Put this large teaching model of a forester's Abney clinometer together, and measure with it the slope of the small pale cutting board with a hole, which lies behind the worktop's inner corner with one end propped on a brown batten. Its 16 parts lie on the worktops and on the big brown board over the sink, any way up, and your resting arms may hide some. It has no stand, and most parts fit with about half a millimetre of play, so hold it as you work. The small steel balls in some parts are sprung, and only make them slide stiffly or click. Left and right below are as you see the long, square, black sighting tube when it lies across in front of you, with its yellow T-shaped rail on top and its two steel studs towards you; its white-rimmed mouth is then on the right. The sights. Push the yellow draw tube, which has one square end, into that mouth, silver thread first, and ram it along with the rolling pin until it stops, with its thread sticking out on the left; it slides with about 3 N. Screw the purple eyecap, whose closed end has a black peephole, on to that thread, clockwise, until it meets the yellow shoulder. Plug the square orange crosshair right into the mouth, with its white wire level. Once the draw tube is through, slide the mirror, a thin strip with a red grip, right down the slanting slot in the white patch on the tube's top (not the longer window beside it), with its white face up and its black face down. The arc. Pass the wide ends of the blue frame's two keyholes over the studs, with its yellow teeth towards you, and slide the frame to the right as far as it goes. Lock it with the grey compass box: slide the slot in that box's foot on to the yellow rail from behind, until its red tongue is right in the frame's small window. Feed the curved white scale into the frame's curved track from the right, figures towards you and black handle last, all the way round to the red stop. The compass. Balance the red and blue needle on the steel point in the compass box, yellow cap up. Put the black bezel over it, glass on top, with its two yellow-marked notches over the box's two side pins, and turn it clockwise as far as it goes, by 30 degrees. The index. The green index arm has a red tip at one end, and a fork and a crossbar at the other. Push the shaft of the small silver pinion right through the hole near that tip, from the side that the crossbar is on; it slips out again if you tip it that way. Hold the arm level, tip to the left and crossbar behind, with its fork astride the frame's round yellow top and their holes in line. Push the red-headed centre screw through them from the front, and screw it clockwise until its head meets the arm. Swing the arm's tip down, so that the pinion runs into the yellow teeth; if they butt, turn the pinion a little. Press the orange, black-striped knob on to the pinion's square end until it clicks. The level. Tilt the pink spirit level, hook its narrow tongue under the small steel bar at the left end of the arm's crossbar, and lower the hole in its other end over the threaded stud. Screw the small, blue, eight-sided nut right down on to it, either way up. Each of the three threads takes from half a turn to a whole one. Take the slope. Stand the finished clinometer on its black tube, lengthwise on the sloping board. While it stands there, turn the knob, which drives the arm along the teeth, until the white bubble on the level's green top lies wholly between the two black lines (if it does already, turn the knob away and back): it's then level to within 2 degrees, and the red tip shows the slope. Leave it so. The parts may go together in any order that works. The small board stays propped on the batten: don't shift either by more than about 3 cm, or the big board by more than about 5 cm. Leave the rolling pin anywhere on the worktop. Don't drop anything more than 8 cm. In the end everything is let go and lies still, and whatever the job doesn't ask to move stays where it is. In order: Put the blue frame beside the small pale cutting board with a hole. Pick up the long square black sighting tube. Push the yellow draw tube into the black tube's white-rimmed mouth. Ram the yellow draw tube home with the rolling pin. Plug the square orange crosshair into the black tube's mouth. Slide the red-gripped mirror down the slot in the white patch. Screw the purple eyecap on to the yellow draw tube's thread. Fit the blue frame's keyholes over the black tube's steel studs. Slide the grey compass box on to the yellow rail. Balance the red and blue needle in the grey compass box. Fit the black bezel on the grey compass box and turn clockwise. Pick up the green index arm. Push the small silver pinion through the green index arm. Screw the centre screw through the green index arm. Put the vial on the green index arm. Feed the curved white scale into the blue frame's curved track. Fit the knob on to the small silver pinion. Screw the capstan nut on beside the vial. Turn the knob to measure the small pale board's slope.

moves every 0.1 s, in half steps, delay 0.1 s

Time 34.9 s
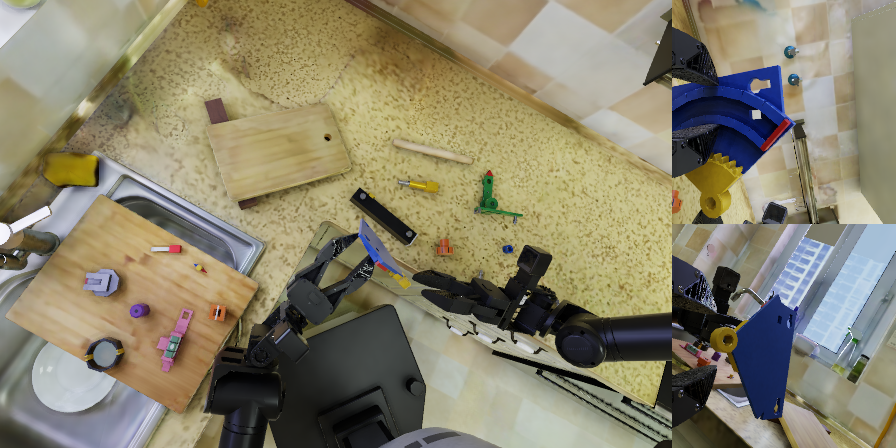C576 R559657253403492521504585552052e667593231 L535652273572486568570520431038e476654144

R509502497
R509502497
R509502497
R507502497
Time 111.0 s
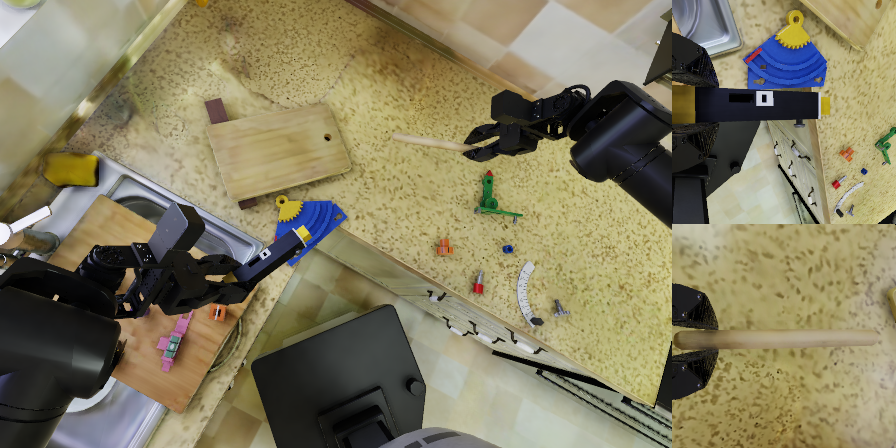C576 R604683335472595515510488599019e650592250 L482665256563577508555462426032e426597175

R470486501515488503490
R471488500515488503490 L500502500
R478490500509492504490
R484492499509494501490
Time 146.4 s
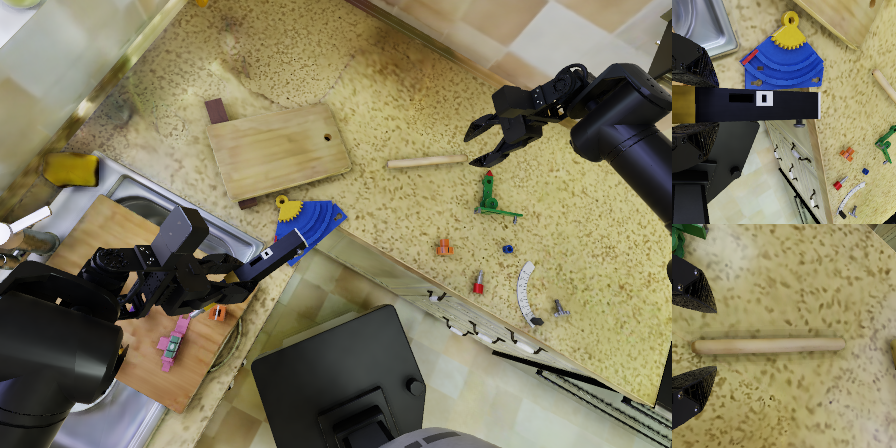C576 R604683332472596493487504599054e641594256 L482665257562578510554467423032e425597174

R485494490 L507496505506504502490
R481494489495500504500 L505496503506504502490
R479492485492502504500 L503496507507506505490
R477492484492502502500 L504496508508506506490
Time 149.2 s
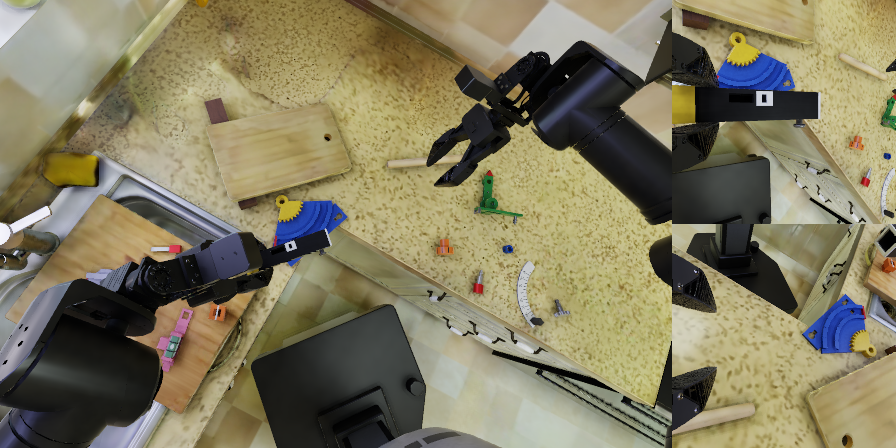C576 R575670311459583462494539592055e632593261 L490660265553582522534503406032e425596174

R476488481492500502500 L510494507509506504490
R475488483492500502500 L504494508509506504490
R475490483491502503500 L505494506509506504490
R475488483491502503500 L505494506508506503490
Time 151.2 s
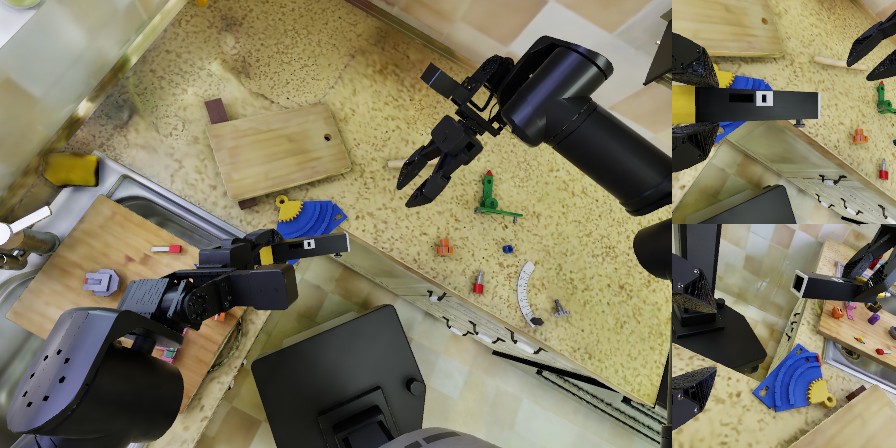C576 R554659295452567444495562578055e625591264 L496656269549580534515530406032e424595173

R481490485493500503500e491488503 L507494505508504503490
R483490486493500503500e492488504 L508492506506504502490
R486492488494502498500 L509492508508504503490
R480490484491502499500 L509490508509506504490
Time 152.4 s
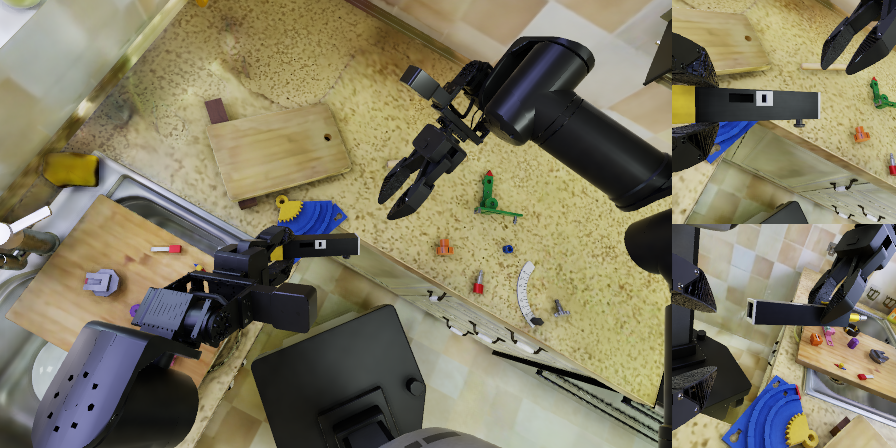C576 R542651286448556436494573568055e620589266 L500653270546579541504544410032e425596172

R483492483493502500500 L507492507509504504490
R485494487494502501500 L507492507509504504490
R486494488494500501500 L507494505508504503490
R489494488493500500500 L505494506506504502490
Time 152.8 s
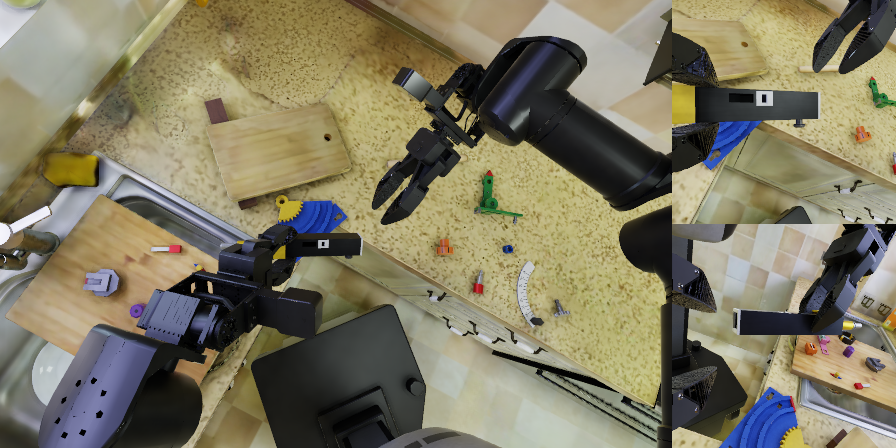C576 R538649283447552433494576564055e618590266 L502652271546578543501548412032e425596172

R489494488494500501500 L504494505506502502490
R490496490496502499500 L503494507506502502490
R491498492e493490503 L502494504506502502490
R493498493497500501500e493490503 L502494504
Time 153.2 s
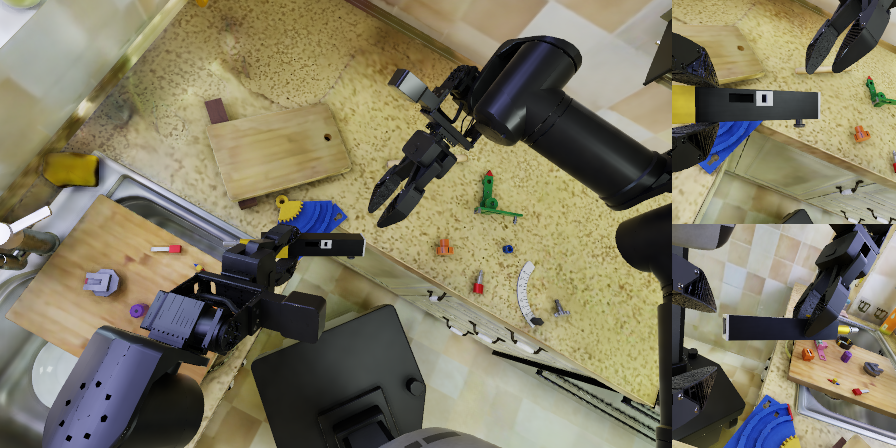C576 R536647281446549432494579562055e617590266 L503651271546577544498551414032e425596172

R496498495497500501500 L501494506503502502490
R495498494 L501494506505502503490
R495498494 L503494507
R493498495497500501500 L505496503
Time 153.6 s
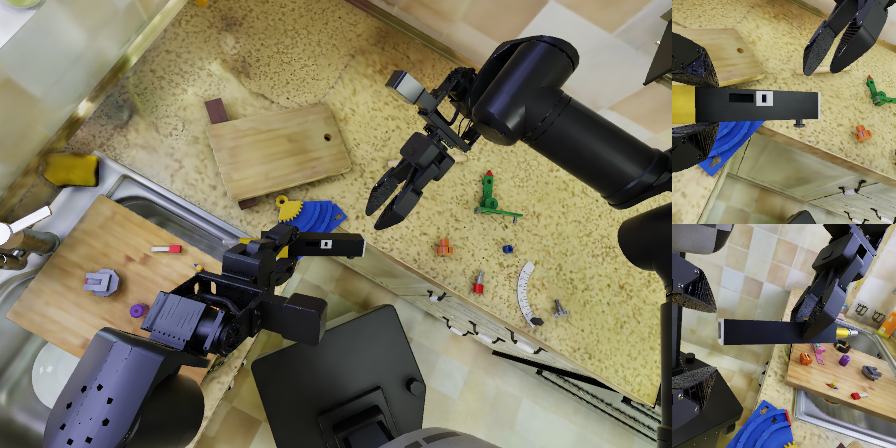C576 R535647280446548431494580560055e616588266 L503651271545577545497552415032e424596172

R493498495 L504496505504500501490
R495498494496500499500 L504496505
R496500495 L504496505504502501490
R495500494 L502496504
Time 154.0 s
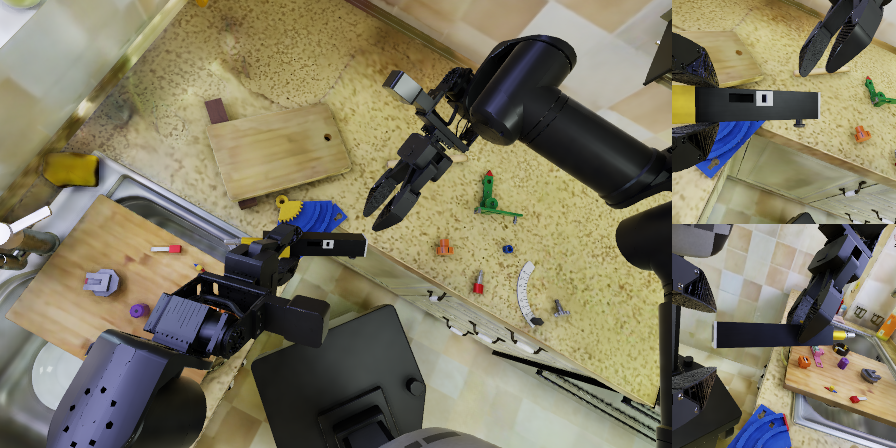C576 R533646279445547430494580559055e615588267 L503650272545576546496553415032e424596172

R496500495 L501496506504502501490
R495500494497500501500 L501496506
R495498494 L501498506
R495498494496500499500 L499498504503500502490
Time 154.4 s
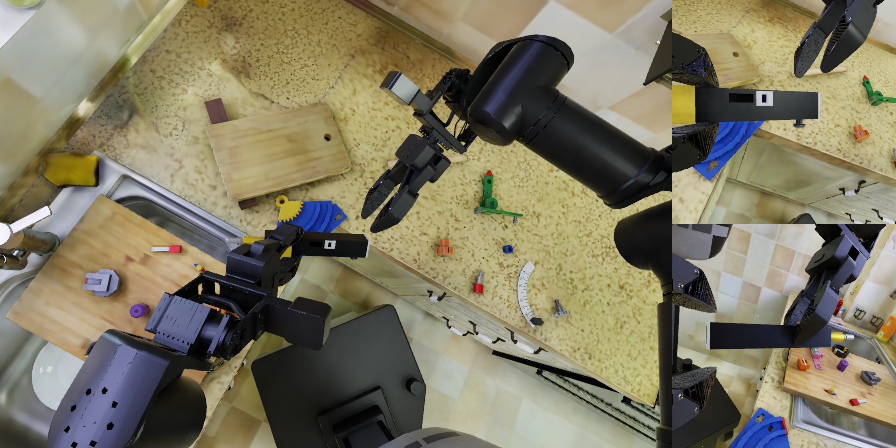C576 R532645278445546430494581558055e615588267 L504650272546576546495554416032e424596172

R496498495 L501498506
R498500496 L502496504
L501496506
L499496504
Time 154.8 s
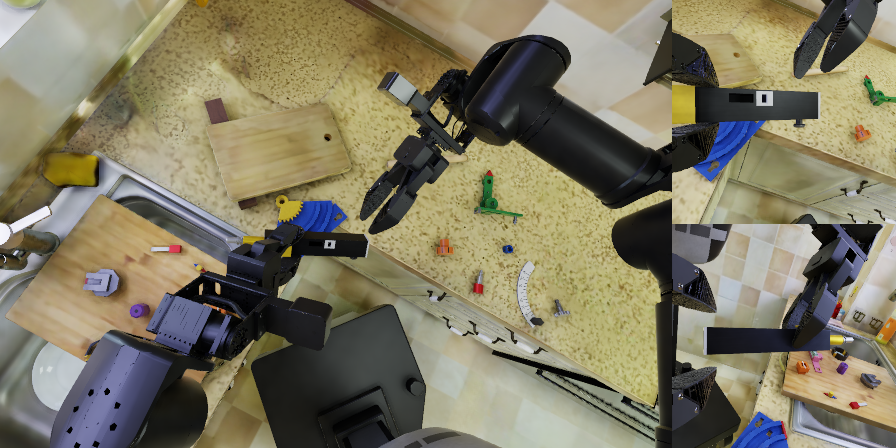C576 R532645277445545429494582557055e614589267 L504650272545576547494555416032e425596172

hold
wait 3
R493506493500500500495
R487510486498500499495
R488510482497500501495
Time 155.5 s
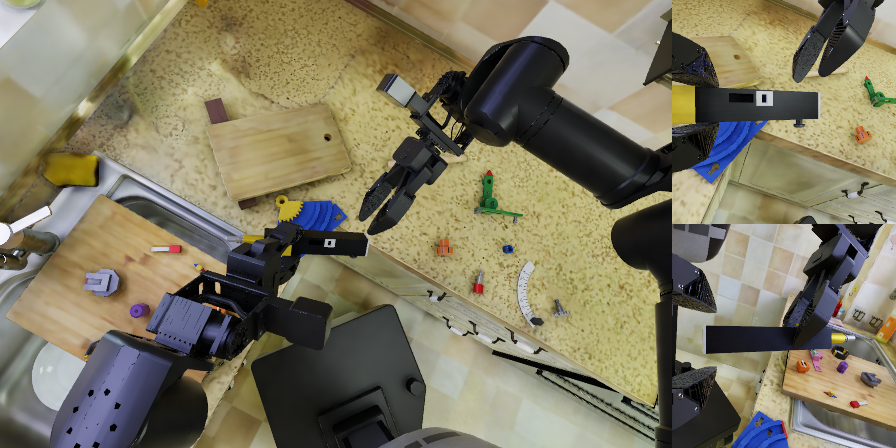C576 R531645277445545429494582557053e614589267 L504650272545576547494555417032e425596173

R492508487
R492508490
R492506490
R491506489
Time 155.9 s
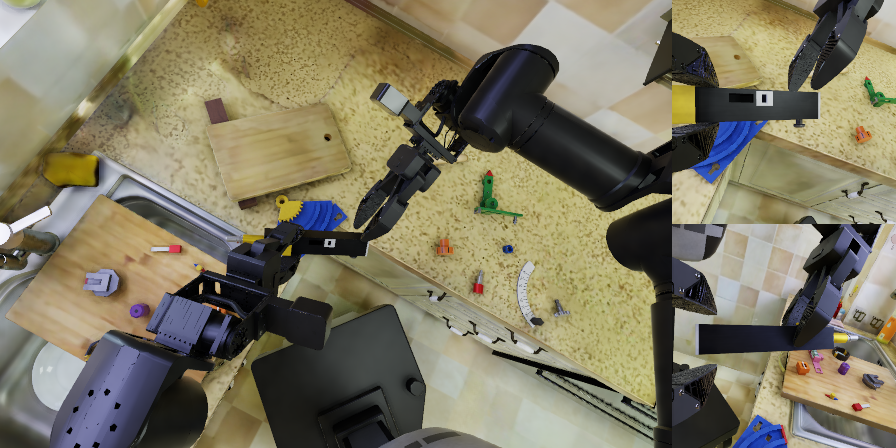C576 R529647274445544429494583556050e614591267 L504650272545576547494555417032e425596173

R492506490
R494506491
R494504491
R494504491
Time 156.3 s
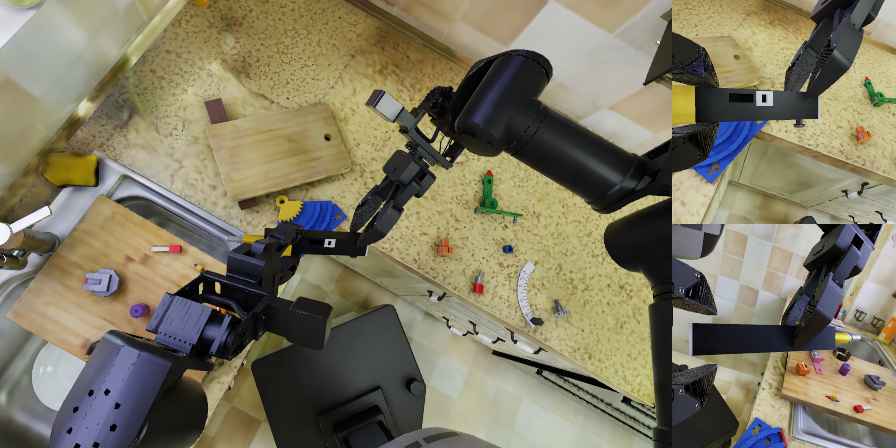C576 R527649272445544429494583556050e614591266 L504650272545576547494555417032e425596173

R495504494
R496504495
R496502495
R495502494
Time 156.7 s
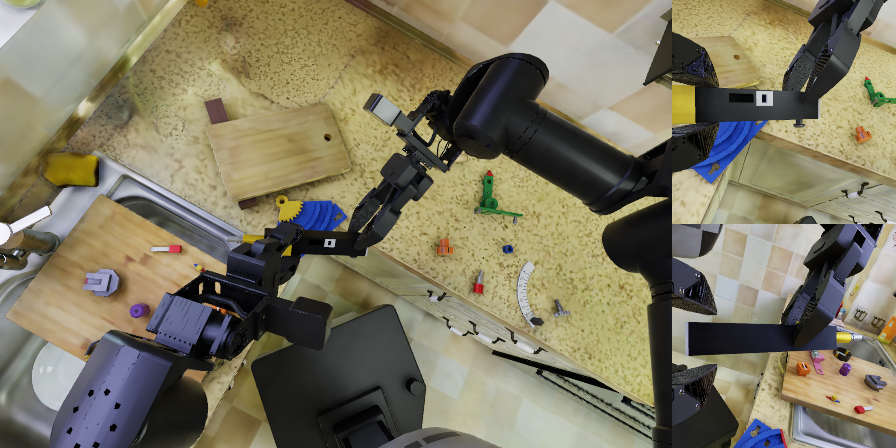C576 R527649271445544429494583556050e614592266 L504650272545576547494555417032e425596173

R495502494
R495504494
R495504494
R495504494
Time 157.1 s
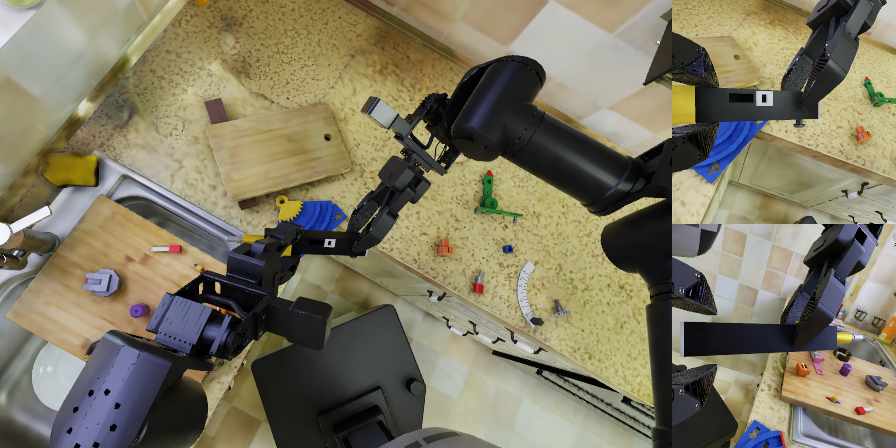C576 R526650270445544429494583556050e614593266 L504650272545576547494555417032e425596173

R495502494
R496500495
R496502495
R496502495
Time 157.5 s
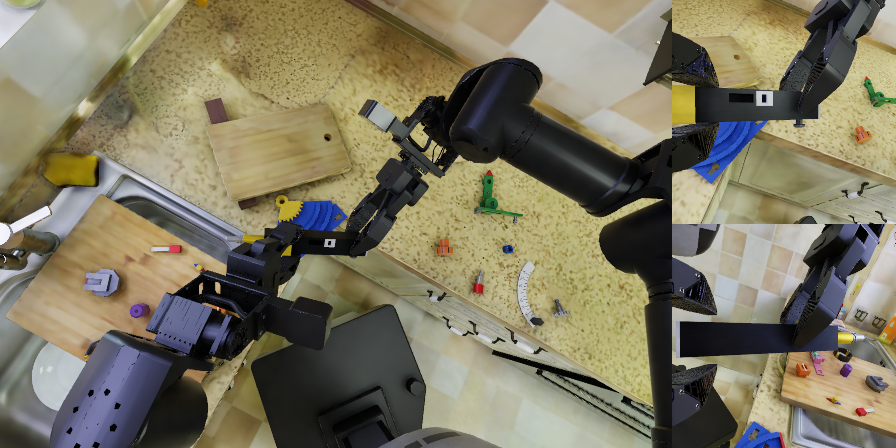C576 R525650269445544429494583556050e614593266 L504650272545576547494555417032e425596173

R496502495
R498500496497500501460
R498500496497500501460
R498500499500500500460
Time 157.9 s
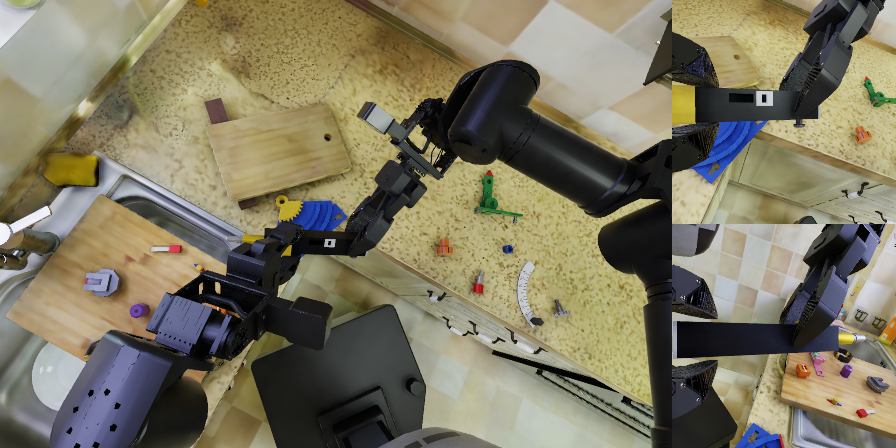C576 R525651268445544429494583556036e614593266 L504650272545576547494555417032e425596173

R500502500500500500469
R500502500500500500469
R500500500500500500469
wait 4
L500500500502500501514
L500500500502500501514
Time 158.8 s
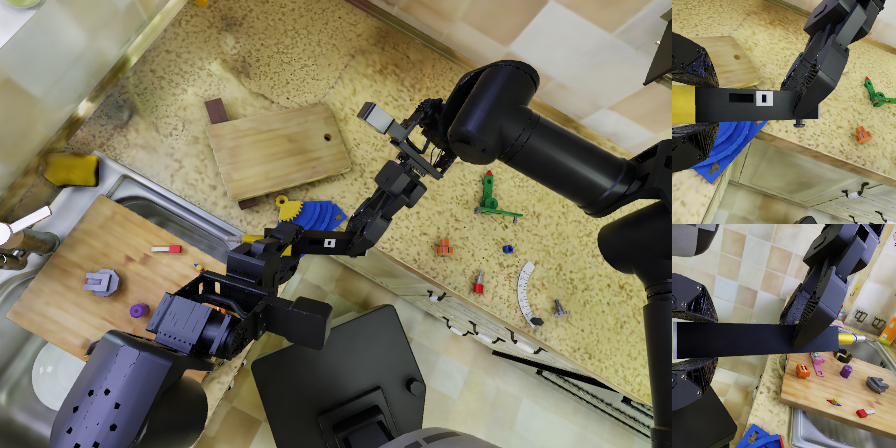C576 R524651268445544429494583555032e614594266 L504650272545576547494555417032e425596173

L501500498500500500512
R498496499 L499504497498500499505
R497494501 L499506497
R497494501 L497506498
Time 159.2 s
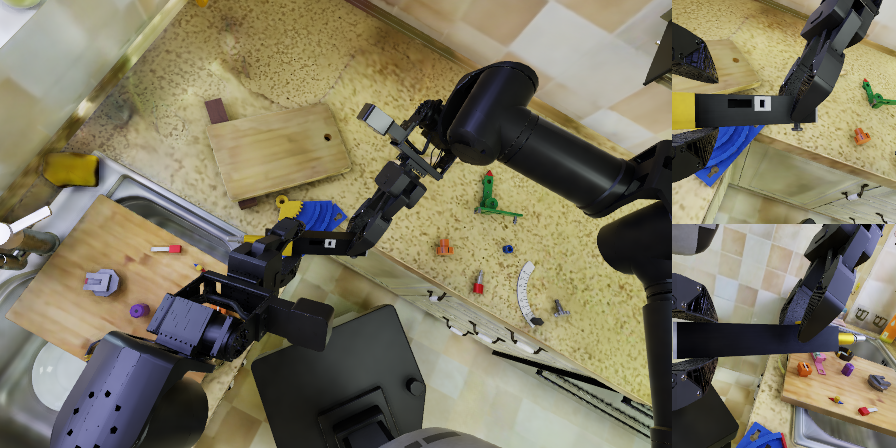C576 R525652268445544429495583556032e614594266 L504649273545575548494556418044e425596172

R497496501 L497504498
R498496499 L491492492
R498496499 L485480483
L477460477502500501509
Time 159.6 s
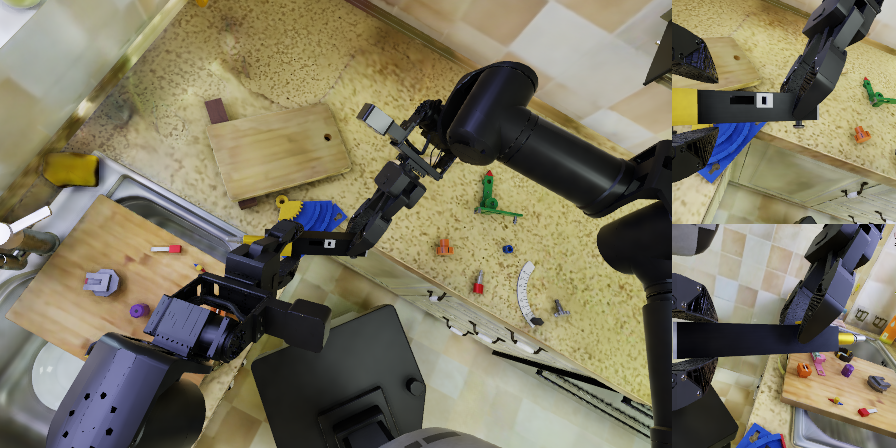C576 R525651268445544429494583555032e614594266 L503649271545576547494555417044e424595171

L472450473502500501509
L476456479502500501507
L481466485
L492482490
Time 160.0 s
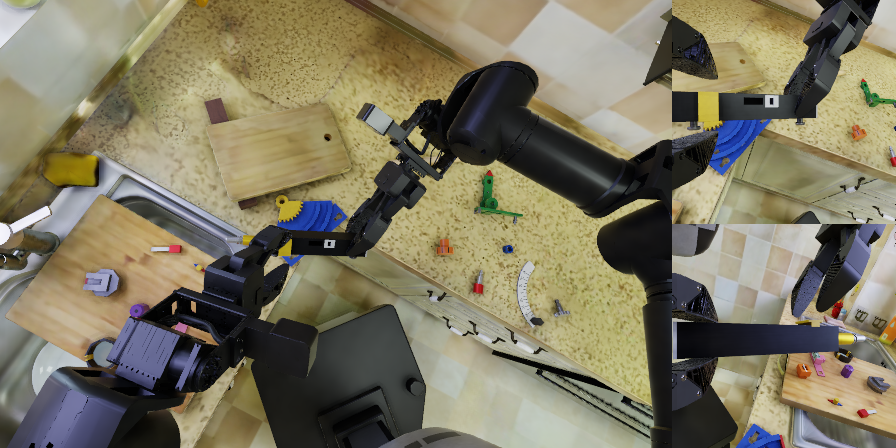C576 R525651268445544429494583555032e614594266 L499641267545576547494555417051e422591165

L497490498
hold
hold
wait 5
R500502507495508504490 L493506493497500501507
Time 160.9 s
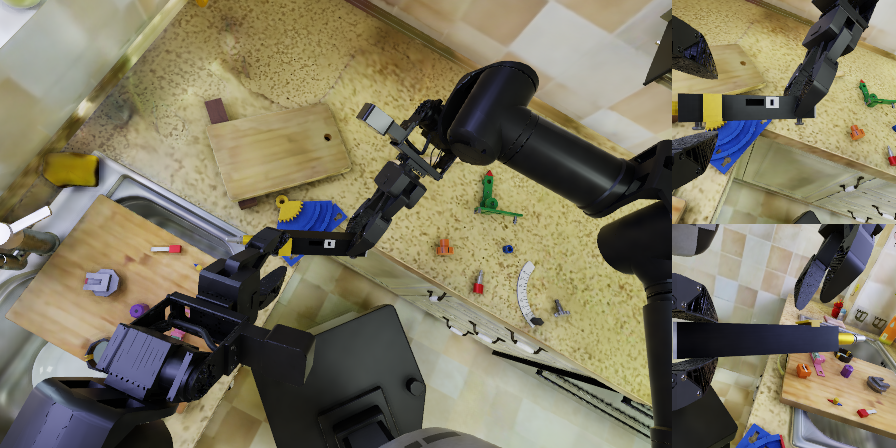C576 R525651268445544429494583555032e614594266 L498639266545576548494556417052e422590163

R500504514490516510490 L483512486494500501507
R502510518486522513490 L477518484493500503505
R504512515485522511490 L477522484491500503500
R504510512488518511490 L480520486492500502500
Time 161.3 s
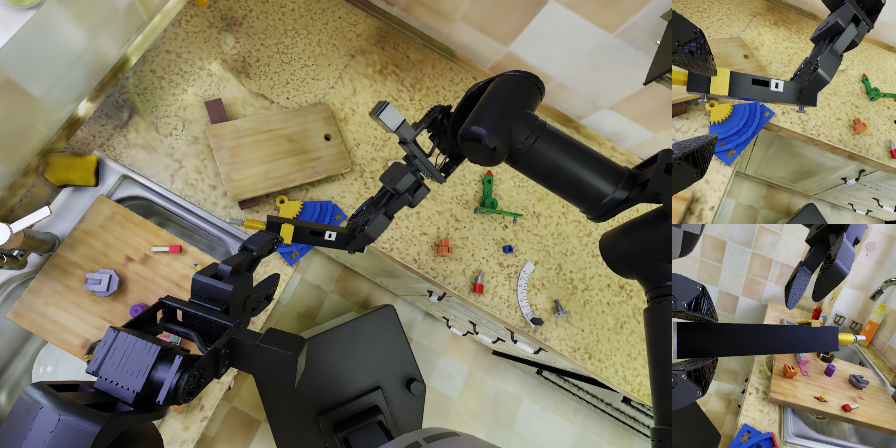C576 R524651271433533434494587549032e619598264 L495642263544578544492552415058e421590161

R501508513488518511490 L479520488493500503500
R499506512486520513490 L477522487491500503500
R500506510488518511490 L481522489491500503500
R502508508488518511490 L480520491493500503500
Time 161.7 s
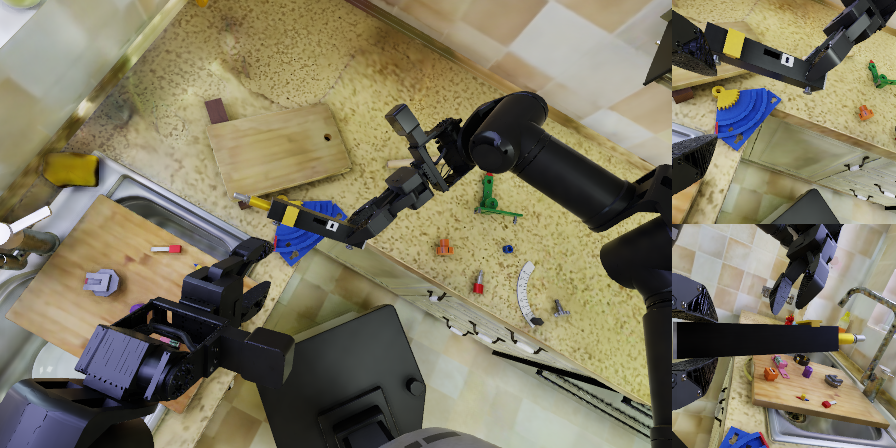C576 R524652273424524440493590544032e623603262 L491644261543581540491548413058e421590160

R500504507486518513490 L478522490493500503500
R503506507485518511490 L478524490493500503500
R500506507486518510490 L480524491491500503500
R500504507486518513490 L479524488491500503500
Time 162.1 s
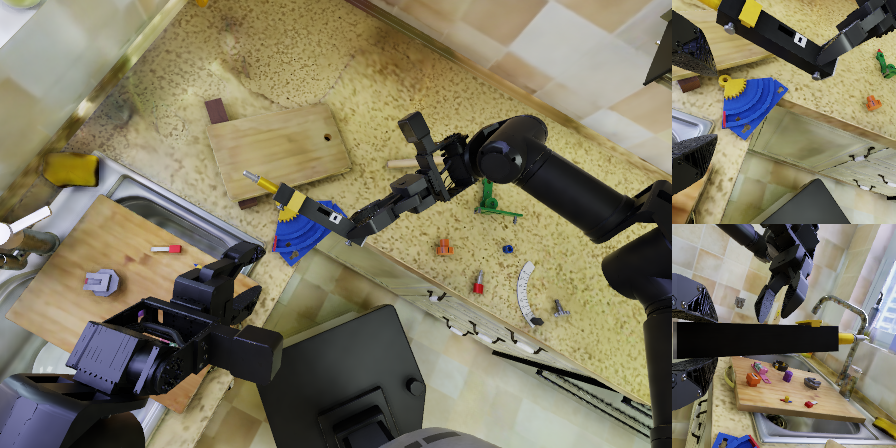C576 R524652276415512449491593536032e628607258 L488648259542583536490543410058e421590159

R501504506488518511490 L482520490493500503500
R501506506488518511490 L482522490493500503500
R500504507486518513490 L479524488491500503500
R501504506486518510490 L481522489491500503500
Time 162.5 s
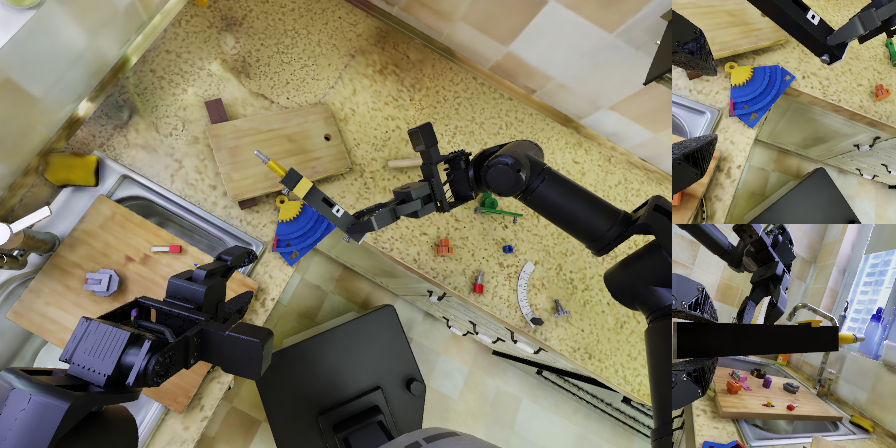C576 R524652278408500460487595530032e633612254 L484652257540586531489538408058e421590159

R501504506486518510490 L481522489493500503500
R501502506486518513490 L481522489493500503500
R499504504488518511490 L480524486492500504500
R501506503486518510490 L481522489492500504500
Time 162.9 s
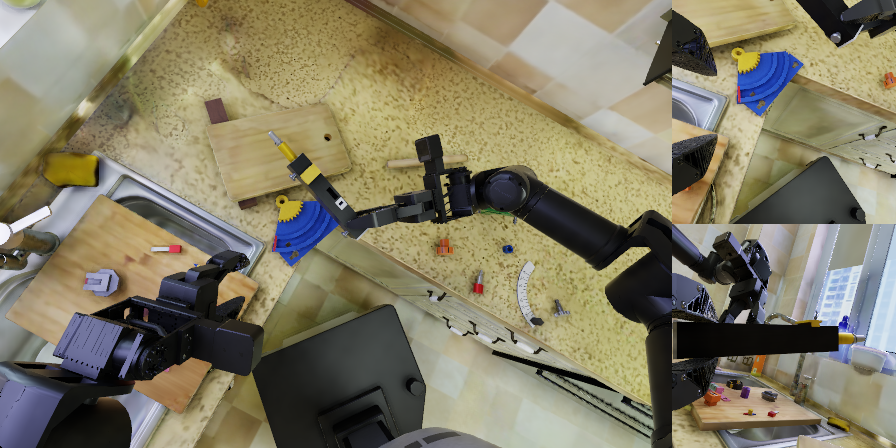C576 R524652280404489475483596522032e637616249 L480656255538589526488533406058e421590159

R502502504485518511490 L482524487491500503500
R502502504486516510490 L481522489492500502500
R502502504486518510490 L484522489493500503500
R501500506486520510490 L482524487492500504500
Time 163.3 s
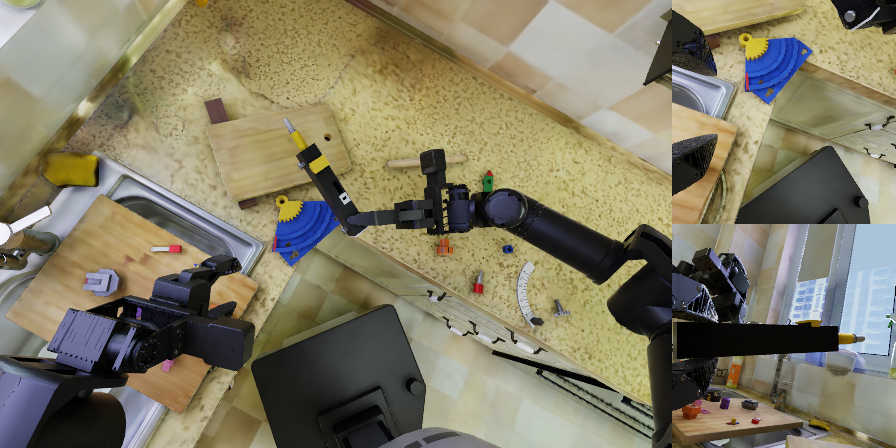C576 R524652282403480487479596517032e640619245 L477659253537590522487528405058e421591159

R502502501487516508490 L483522486491500503500
R500502500486516510490 L482522487492500502500
R499500504483520510490 L483522486493500503500
R500502500485518507490 L485522487493500503500
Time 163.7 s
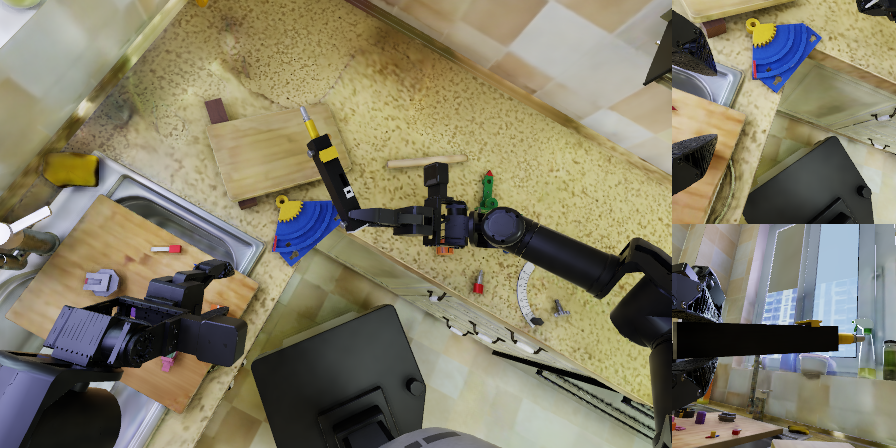C576 R524651285404472506473596510032e643622240 L473663250535592517486523404058e421591159

R503500499487516508490 L483522486492500504500
R503496502486518510490 L480522486492498504500
R502498501486516510490 L485520487493500503500
R502500497484516509490 L485522487491500503500
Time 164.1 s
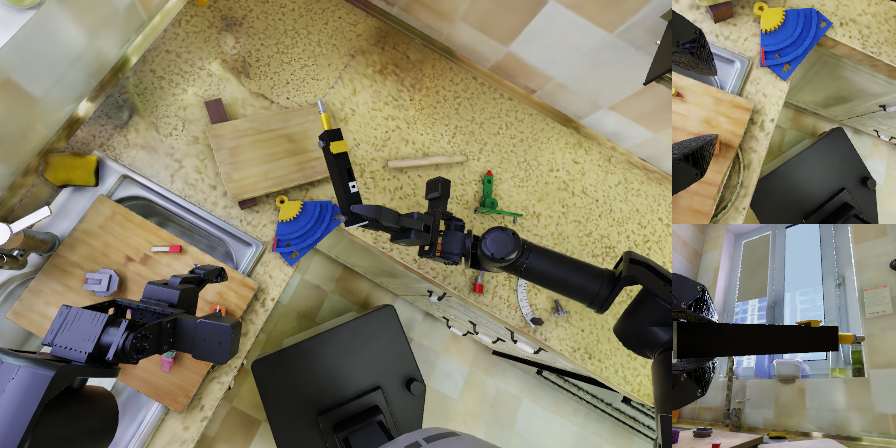C576 R525650287407468519469595505032e646625236 L470666248533594513486518403058e421591158

R502498501484518509490 L481524485491500503500
R501496496487516508490e507520468 L486520488493500503500
R501498496487514508490e504520469 L486520488493500503500
R501498498486516510490 L485520487493500503500e503514499
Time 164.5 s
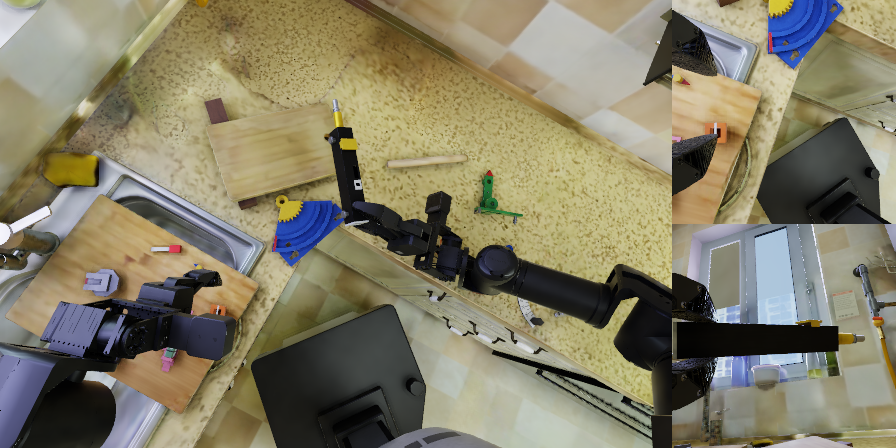C576 R526649289413466536463593499032e648628231 L466669245531595508486513402058e421592159

R501498498487514508490 L486520488493500503500e503514499
R497498493491508506490 L493512493
R499498494492508504490 L493510495496500502500
R501498496491510506490 L490512493
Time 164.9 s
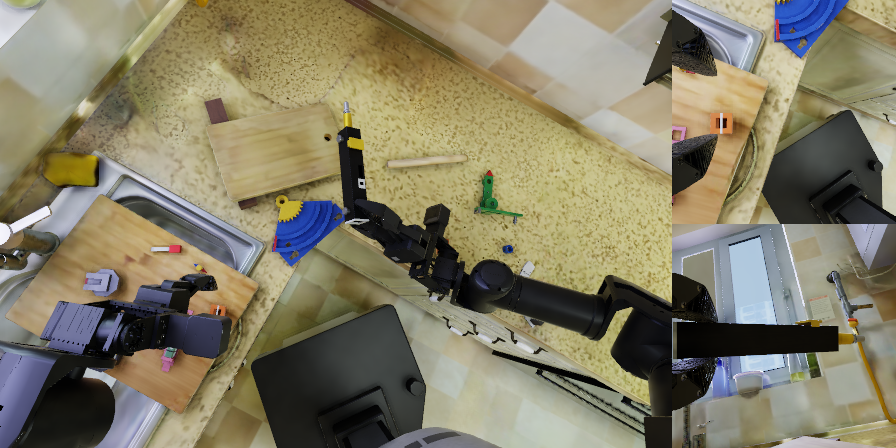C576 R526649290418465546459591496032e648630227 L464672243530595504486509401058e421594159

R500498493491510506490 L490512493496500502500
R499498494493508507490 L491514492495500504500
R501496496494508505490 L491512492
R499496494498504503490 L496508495
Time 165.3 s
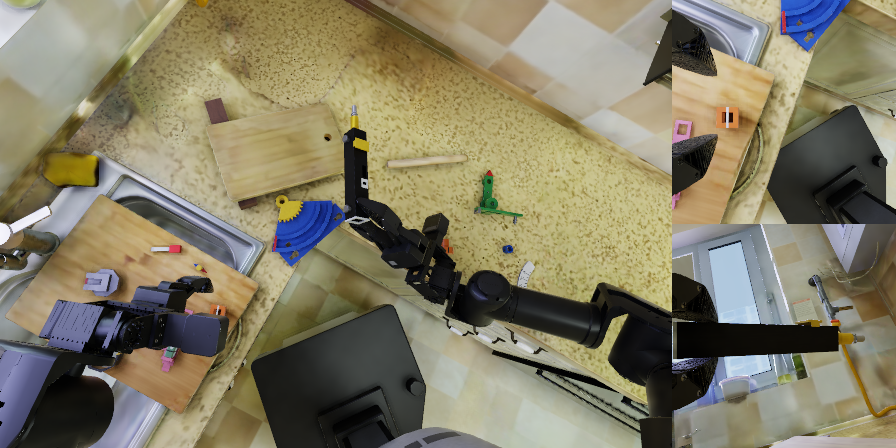C576 R527649291423466554456590494032e648632225 L462673242528596502486507401058e422594159

R498496492498504503490 L496508495497500501500
R499498494495506504490 L495510494
R499498494494506505490 L495512494496498502500
R497496493497504505490 L495510494
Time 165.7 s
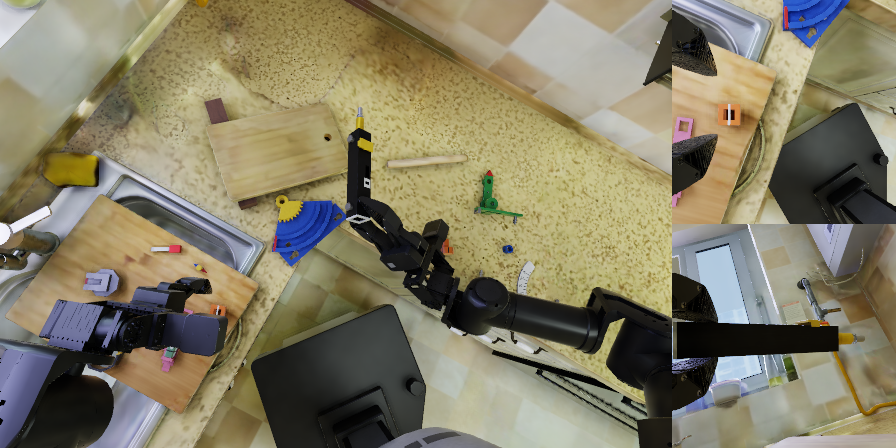C576 R528649291427466559454588493032e647633223 L461674241527596501486505401058e422594159

R499496494498504503490 L495508494497500501500
R499496494498504503490 L495510494
R500496493497504505490 L495510494496500502500
R500496493497504505490 L495510494
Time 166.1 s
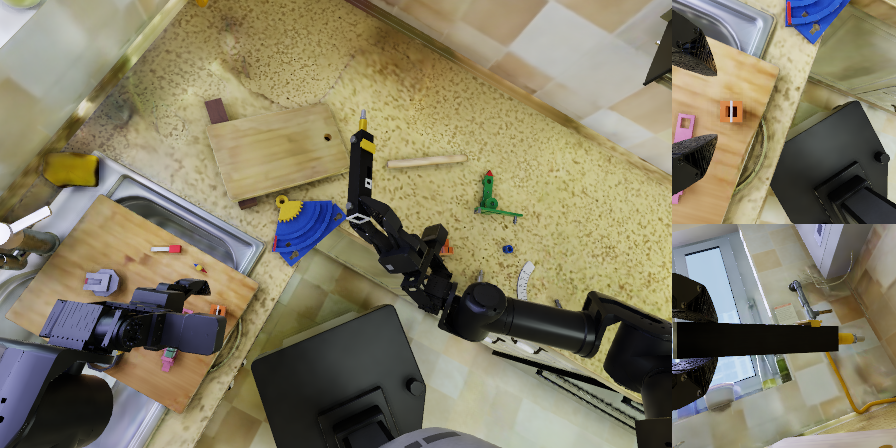C576 R528649291430467563452587492032e647634222 L460675241527596500486504401058e422594159

R499496494498504503490 L498508496
R499496494498504503490 L498508496497500501500
R499496494498504503490 L496508495
R499496494497504505490 L496508495
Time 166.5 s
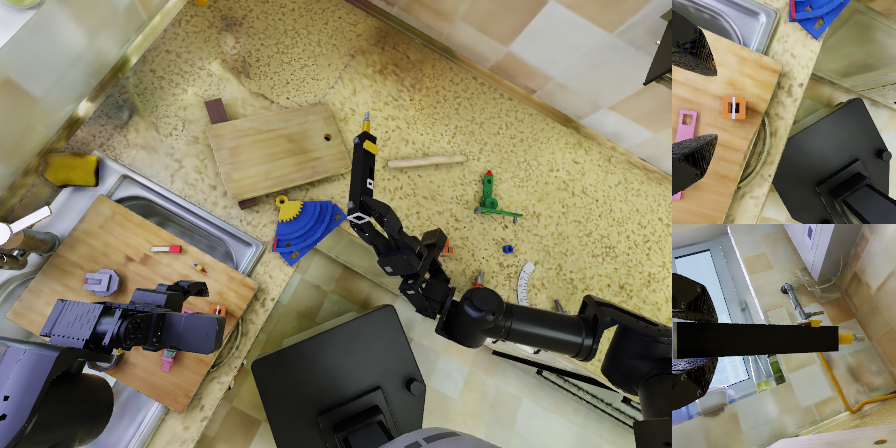C576 R529650292433468567450586491032e646636220 L459676240526596498486502401058e422594159

R499494494497504505490 L496508495496500502500
R497494493 L495508494
R497494493 L498506499
R497496493 L498504499
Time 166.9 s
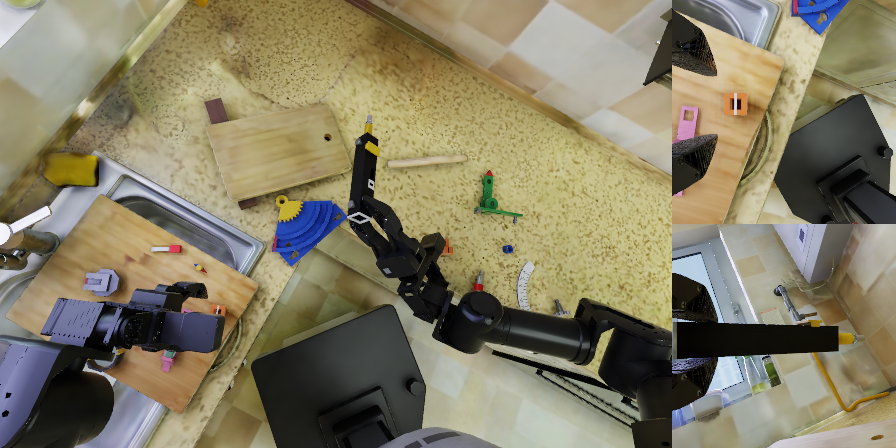C576 R529650292435468569448585491032e646636219 L459677239526597497486500401058e422595159

R497496493
R496496495
R498498496
hold
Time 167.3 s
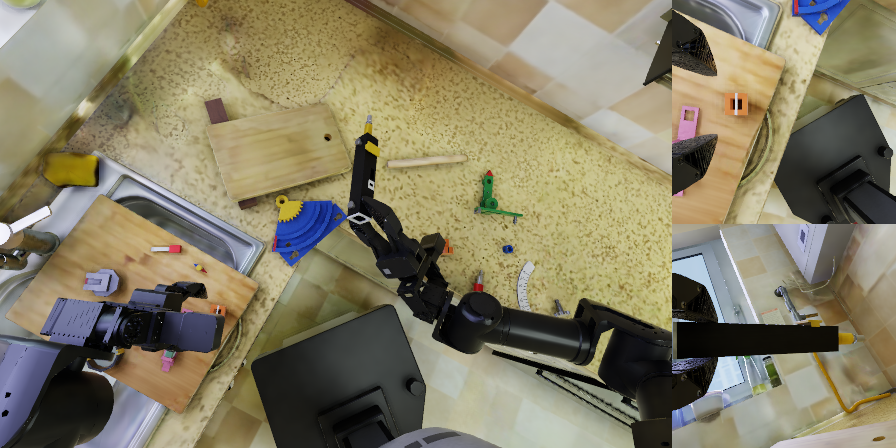C576 R529649291435467569448585491032e646636219 L459677239525597497486500401058e422595160

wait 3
L509518501500500500493
L516536501500502500493
L518542498498502499494
L514536497
L512528501
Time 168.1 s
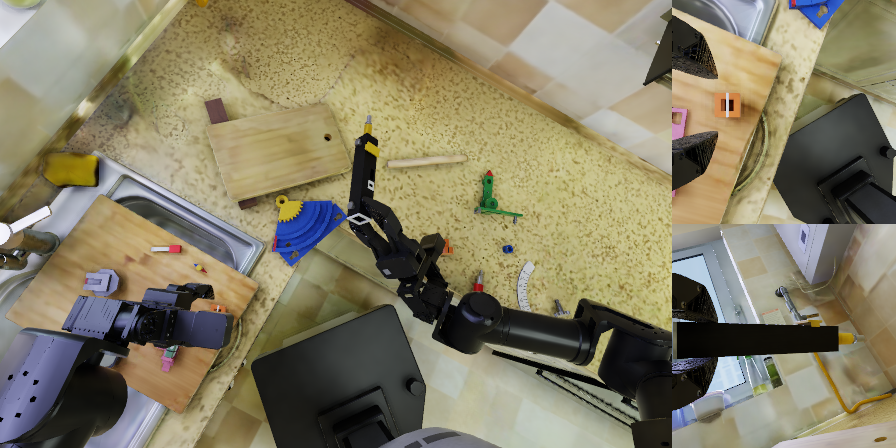C576 R529649291435467568448585491032e646636219 L461683239525597496485500401052e422597161

L510522500
L507518500
L504516498
L506516499
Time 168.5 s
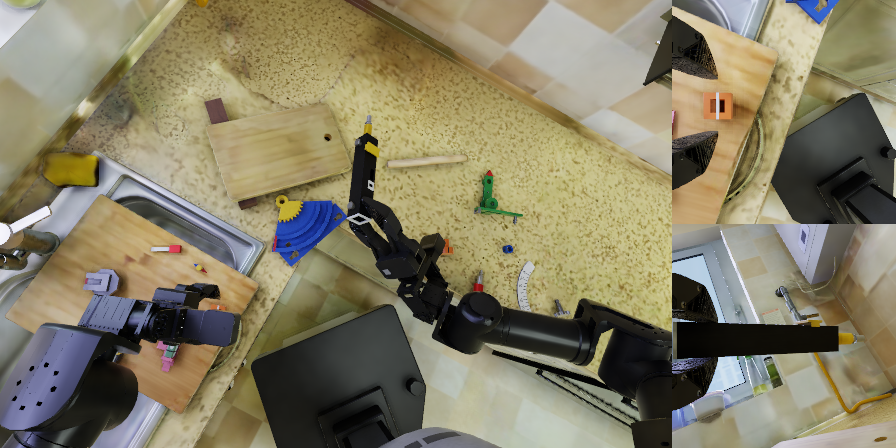C576 R529649291435467568448585491032e646636219 L463688239526597496485500401051e423599163

L506514499
L504512501
L503512499
L500508500500500500460
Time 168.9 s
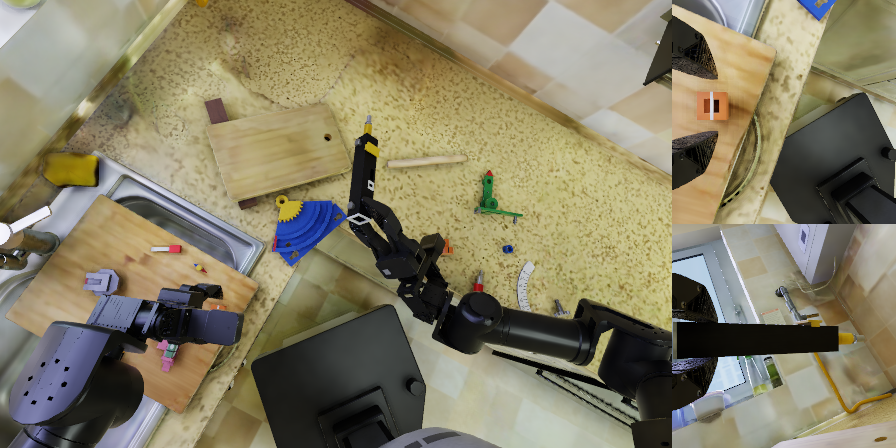C576 R529649291435467568448585491032e646636219 L464690239526597496485500401051e423600163

L500504500500500500460
L500500500500500500460
L500500500500500500472
L500500500500500500472
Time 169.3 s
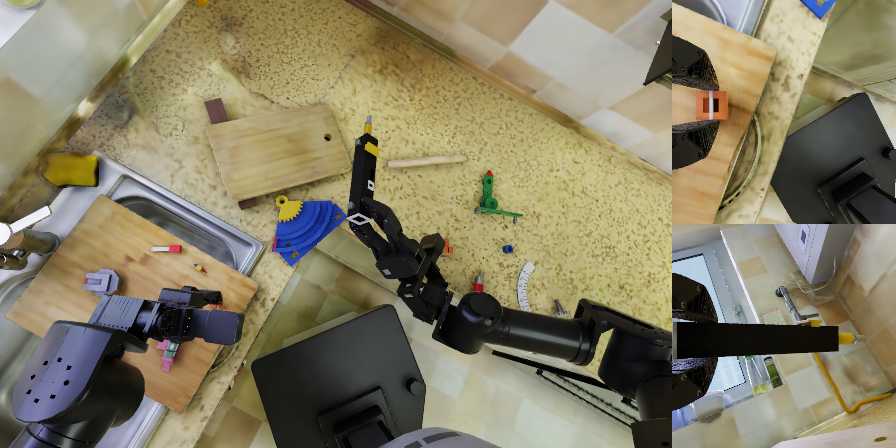C576 R529649291435467568448585491032e646636219 L463691239526597496485500401028e423600163

L500500500500500500472
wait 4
L500488500
L500476500
L499466502
L498466503
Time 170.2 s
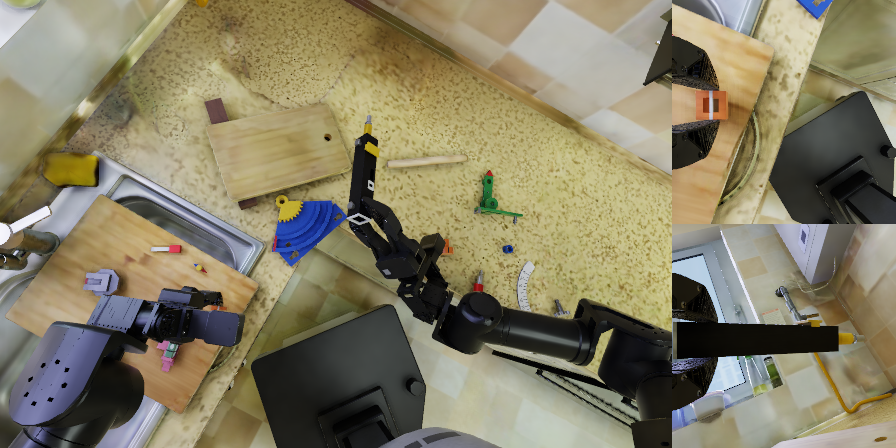C576 R529649291435467568448585491032e646636219 L464689239526597496485500401028e423599163

L499468504
L502468504503498499490
L504466505
L502466504504498498490
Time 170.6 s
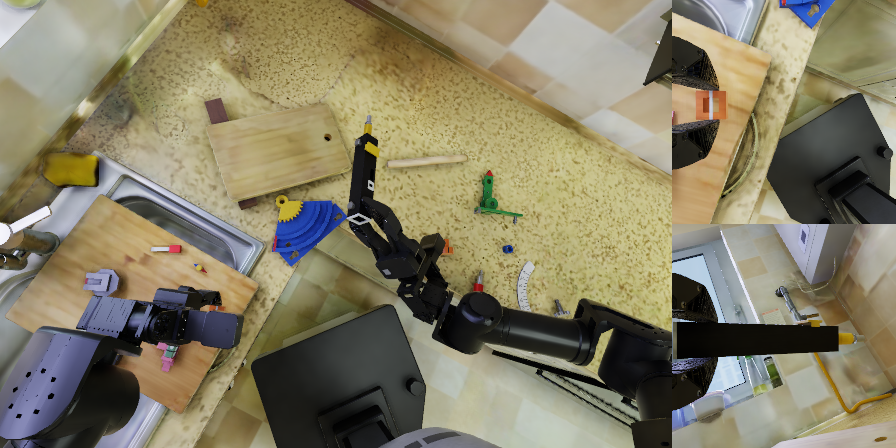C576 R529649291435467568448585491032e646636219 L464683239526597496485500401028e423597162

L501466506
L499472504
R499500502 L509476511505496496490
L517480514510494492490
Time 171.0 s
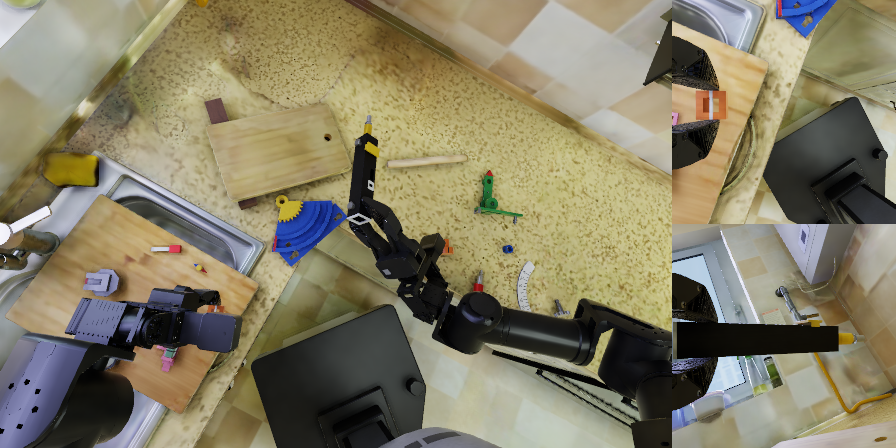C576 R529649291435467568448585491032e646636219 L465678240527596498486502401028e422596161

L520482516511494491490
R499502502 L520484514510494492490
L512490508506496495490
L513494509506494495490
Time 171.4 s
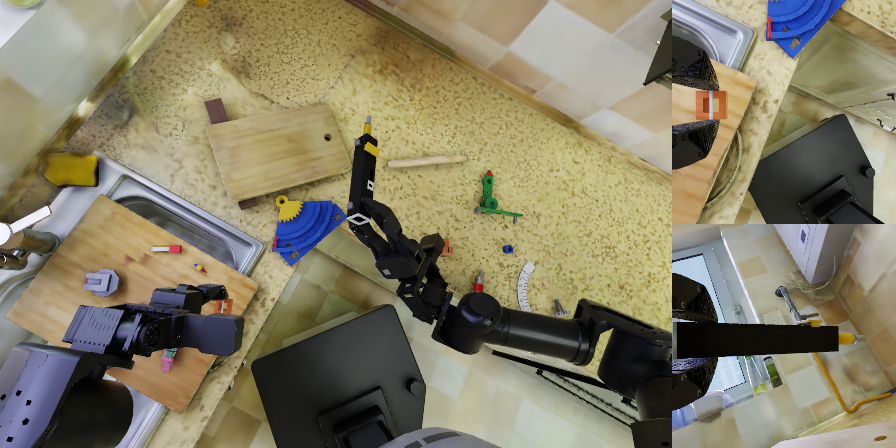C576 R529649291435467569448585491032e646637219 L469675243532594506490510401028e422595159

R497498501 L520496514510492492490
L524494514513492492490
L523494513511494491490
L518496513508494491490
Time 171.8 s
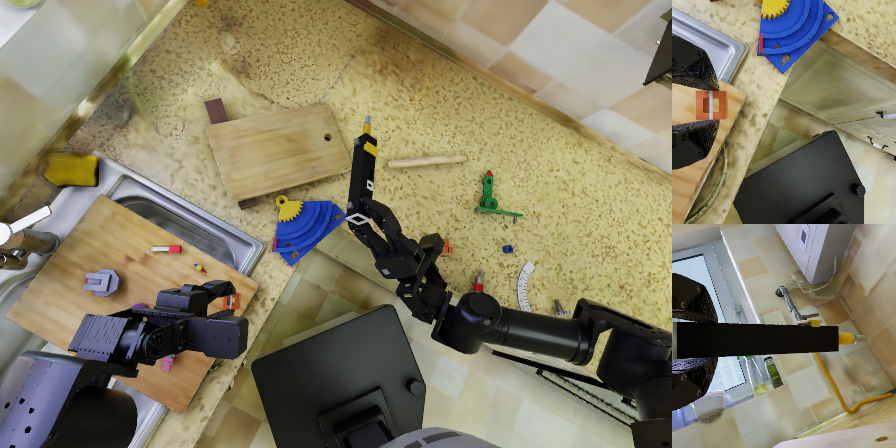C576 R529649291435467568448585491032e645637219 L474674246538591516496518402028e422595157

R499502502 L520496514510494492490
L523494513511494491490
L525494513511492491490
L524494514511492491490
